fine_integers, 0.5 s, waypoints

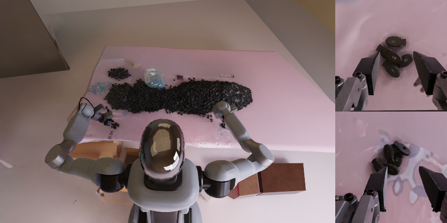R 522 -428 57, 14 -32 -94, -93 -37 -2, 41. L 501 429 44, 21 -37 -90, -88 -47 -1, 44. Camera -196 -27 1273, 56 3 -83, 5 -100 0
52193,-42777,5660,24181,-16399,4503,4061,50132,42889,4411,24603,-14759,5540,4360

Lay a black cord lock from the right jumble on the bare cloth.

53332,-44134,5175,19535,-22610,1956,3998,50300,43007,4130,24271,-15399,5223,4240
